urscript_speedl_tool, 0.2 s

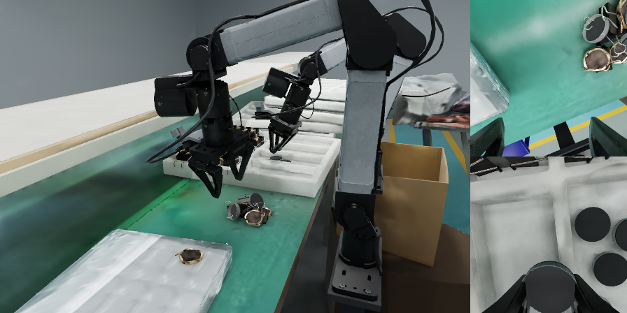R 118 316 1022, -33 94 9, 47 8 88, 34. L -19 273 653, 12 98 14, 63 -18 76, 68. Camera 411, 0 32 95, 100 1 0

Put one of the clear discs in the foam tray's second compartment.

speedl(in_tool([0.003, 0.093, 0.010, 0.05, 0.11, 0.00]), a=5) # right
rq_move(178) # right
speedl(in_tool([0.015, 0.047, 0.007, -0.09, 0.03, 0.22]), a=5) # left
rq_move(78) # left
